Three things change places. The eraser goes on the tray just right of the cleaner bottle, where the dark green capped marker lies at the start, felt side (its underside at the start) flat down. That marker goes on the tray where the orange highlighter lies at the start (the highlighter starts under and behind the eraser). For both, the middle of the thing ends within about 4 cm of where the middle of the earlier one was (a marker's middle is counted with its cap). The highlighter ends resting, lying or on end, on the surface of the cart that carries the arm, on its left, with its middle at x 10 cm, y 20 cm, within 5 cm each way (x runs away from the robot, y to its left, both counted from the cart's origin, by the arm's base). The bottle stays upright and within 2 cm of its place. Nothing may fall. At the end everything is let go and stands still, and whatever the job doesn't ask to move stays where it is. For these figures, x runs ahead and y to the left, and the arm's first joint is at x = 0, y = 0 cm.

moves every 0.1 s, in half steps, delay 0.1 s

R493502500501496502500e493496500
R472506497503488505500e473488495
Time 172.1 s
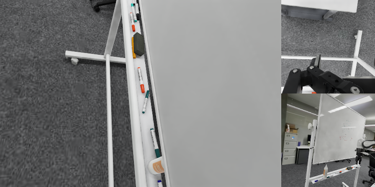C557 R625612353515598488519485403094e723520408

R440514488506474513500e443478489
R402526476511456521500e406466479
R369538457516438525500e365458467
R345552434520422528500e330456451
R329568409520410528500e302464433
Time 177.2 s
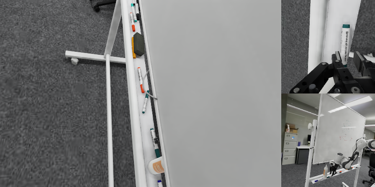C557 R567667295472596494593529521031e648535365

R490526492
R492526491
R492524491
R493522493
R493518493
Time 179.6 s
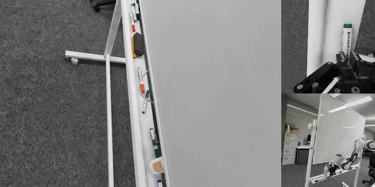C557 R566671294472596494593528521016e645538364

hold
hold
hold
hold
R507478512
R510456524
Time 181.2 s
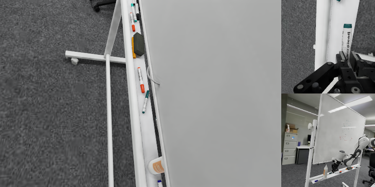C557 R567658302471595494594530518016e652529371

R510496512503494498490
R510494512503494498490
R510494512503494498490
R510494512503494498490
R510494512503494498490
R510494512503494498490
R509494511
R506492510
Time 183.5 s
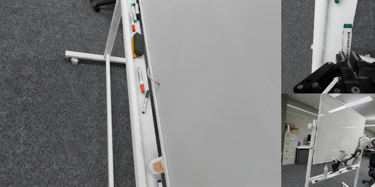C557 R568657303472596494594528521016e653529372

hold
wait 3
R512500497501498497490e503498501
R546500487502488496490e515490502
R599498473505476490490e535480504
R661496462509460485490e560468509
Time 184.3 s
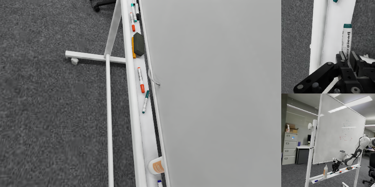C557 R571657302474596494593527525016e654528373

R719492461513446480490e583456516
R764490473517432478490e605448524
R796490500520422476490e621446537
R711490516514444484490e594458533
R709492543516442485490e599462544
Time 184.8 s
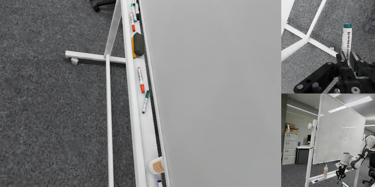C557 R614658296490599497579509561016e667521375

R710498571519434486490e601466552
R733508599523422481490e610468563
R733512622524418482490e618472575
R705512641524422485490e617478585
R655510648520430490490e609484587
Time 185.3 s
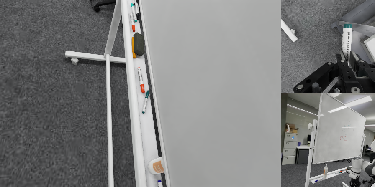C557 R658662311503599512542488590016e685516383

R607506636516442492490e596490584
R570502607511454495490e575496573
R542496566506470498490e554498556
R522490527500484500490e533500538
R511488498496492500490
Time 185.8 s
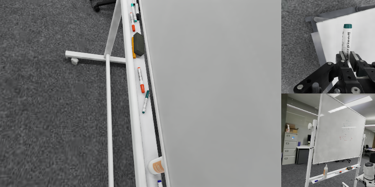C557 R677665336502597526510474596016e699514393

R507486484494496499490
R508486479494498499490
R508488479494500499490
R507488477493500500490
R507488477493500500490
R507488477493500500490
R507488477493500500490
R507488477493500500490
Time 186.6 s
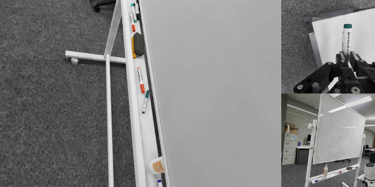C557 R677665338501596527508473596016e700514395

R505488478493498500490
R503490482
R500492486
R499496491
R498498494
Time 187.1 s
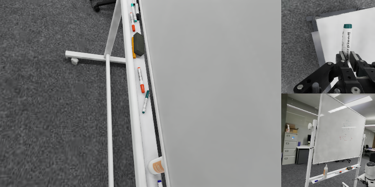C557 R678664336501597524507476597016e702514397

R498500494
R500500496
R500500496
R500500496
R500500496
R500500496
R500500496
R500500496
R500500496
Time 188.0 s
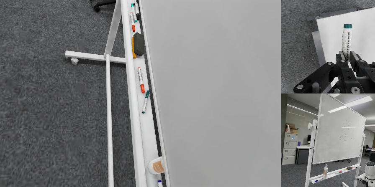C557 R678664336501597524507476597016e702514397

R500502496
hold
hold
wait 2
R502530506
R501558513
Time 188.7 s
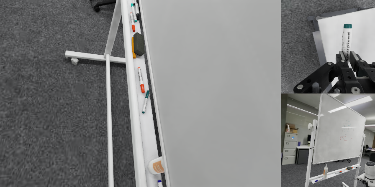C557 R678664335501597523507477597016e701514396

R503568519
R505572523506500498490
R507560519506502498490
R506548510506504498490
R506534506504504500490
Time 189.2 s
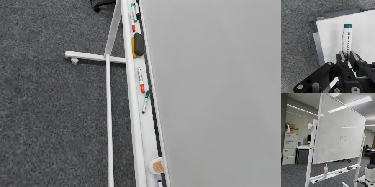C557 R677671337501598522506478597016e696514390

R505524504
R504516502
R504514502
R503514501504502502516
R503514501504502502516
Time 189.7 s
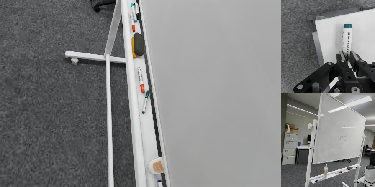C557 R678673338502597522506478597016e694514388

R503514501504502502516
R503514501503502501507
R503514501
R503514501
R504514502
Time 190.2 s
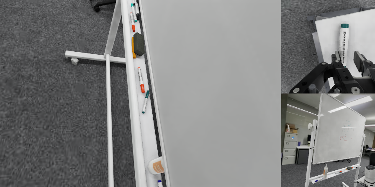C557 R678673338501597522506478597031e694514388

R504514502
R504512502
R503512501
R504510500
R503488493503502501535
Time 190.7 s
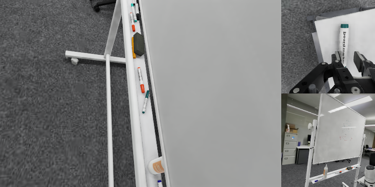C557 R678673338502597523507477597031e694514387

R502464489503502501535
R487430480503502501534
R471398473503500501520
R471408480502498503506
R480432491
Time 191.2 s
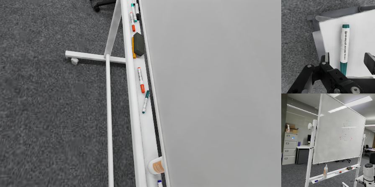C557 R676667334503597524508476597066e696514390

R496462505
R505484511
R509492514
R507494515
R507494515
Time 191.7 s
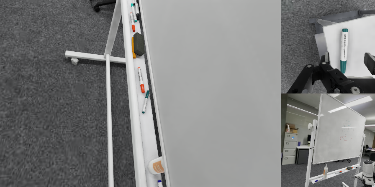C557 R673661332500597523508477597066e701514396

R507494515
R507494515
R505494511
R501494509
R499494506
R498494504
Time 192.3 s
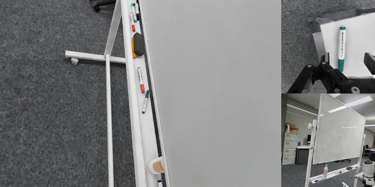C557 R674661333502597525507475597066e701514397

R498496504
R497496502
R497496502
R497496502
R498496501
R498496501
R499496503
R499496503
R499496503
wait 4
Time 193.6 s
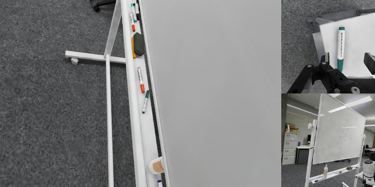C557 R674660334501597524507476597066e702514397

hold
hold
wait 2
R495502496499502498500e497500495
R483502487496506498500e493500488
R462504477491514496500e484500479
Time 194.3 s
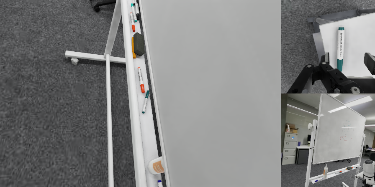C557 R674660334501597524508476597066e702514398

R429504462483524496500e474498467
R394506448476534496500e461498454
R360506444471542495500e445500443
R330510449469548496500e423500435
R300514461466556498500e399502429
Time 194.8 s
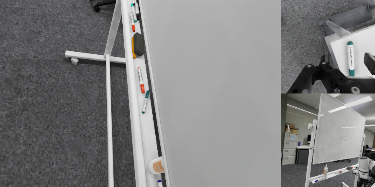C557 R659658329505599511524488596066e701514396

R272518480465562501500e373504434
R246522509464566504500e353508444
R228522549465570508500e341512461
R303526539475552506500e367512473
R300526572478554509500e367516492
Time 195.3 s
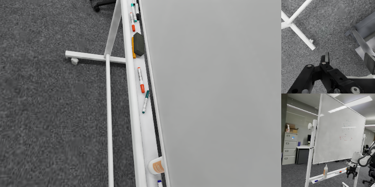C557 R616656333497599488559512580066e689514390

R290522606479560516500e371520508
R268516661481568522500e368522527
R325520634488550515500e391520522
R330524669491554515500e387524538
R336522698491560520500e389526556
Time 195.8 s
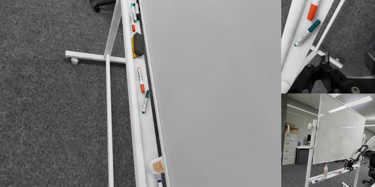C557 R582654357480596481580527553066e674516392

R342520730492564524500e390530574
R388524668493546516500e410526564
R408526665494544513500e416528569
R424524657494542513500e426528570
R434520662497542514500e436528571
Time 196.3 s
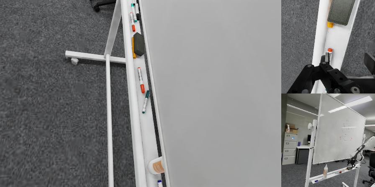C557 R561653396463592490589539525066e664518400

R447522649499536513500e444526568
R461526607496528509500e449524558
R470528554496516505500e455522545
R474528514495508503500
R475526497495506503500
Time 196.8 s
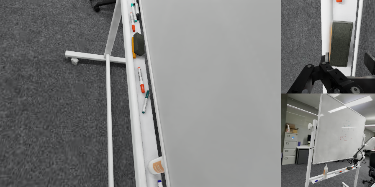C557 R556653420456590498589544509066e661519407

R477524493497504502500
R480524498496506500500
R481526500496506500500
R481526500496506500500
R481526500496506500500
R481526500496506500500
R481526500496506500500
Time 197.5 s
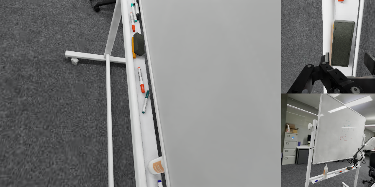C557 R555652419455589498589545510066e660519407

R483526499496504500500
R487526499
R493522497
R497514499
R499510498
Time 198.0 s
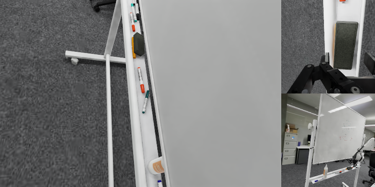C557 R553655419455589498589545507066e657521409

R502506499
R502508499
R503508498
R503508498
R503508498
R503508498
R503508498
R504508500
R503506501
R503504501
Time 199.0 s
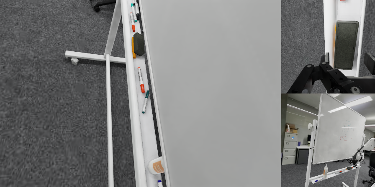C557 R553655419455589498589545507066e656521410

hold
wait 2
R493518500
R486536500499502498500
R477550501
R471562502500504500500
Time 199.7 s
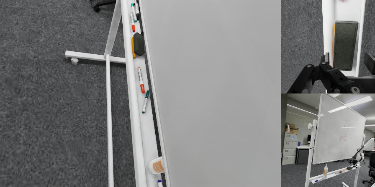C557 R552657419455589497589545507066e654522411

R468562501
R468558501
R472546501
R478534502
R483522503
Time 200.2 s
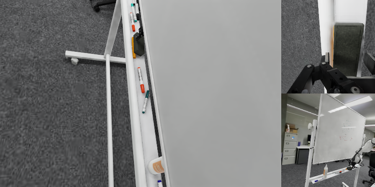C557 R548667419455589497589545505066e645529415

R488514503
R492508503
R495504503
R497502502502498499460
R499500503502498499460
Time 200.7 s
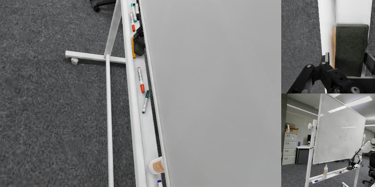C557 R546669419455589497589545504066e642531417

R499502503502498499460
R501502502502498499460
R501502502502500499460
R501502502502500499460
hold
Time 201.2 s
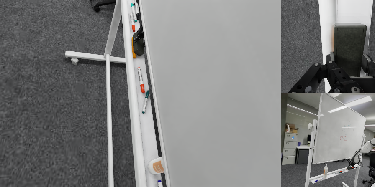C557 R546669419455589497589545505049e642531417

hold
hold
hold
R510482501
R519464500
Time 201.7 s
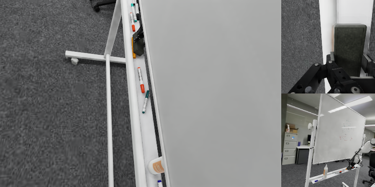C557 R546669419455589498589545505049e643530416

R524434492
R527404483
R532412482
R534428483
R537454488
R536478496
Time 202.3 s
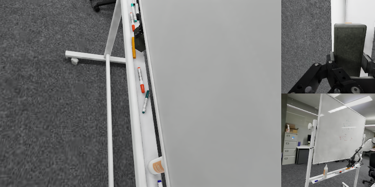C557 R545659417453588498588547506049e648526411

R532490501
R527492502
R525488498
R522488498
R521488496
